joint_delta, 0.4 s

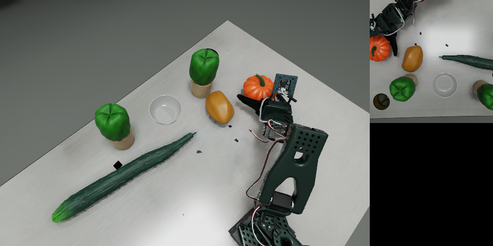R joints 56 46 21 -46 95, 192 -271 29, 53 -77 -37, -81 -58 4, 99. Camera 74 139 553, 34 -30 -89, -64 -77 2

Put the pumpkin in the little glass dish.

R496515485495500488
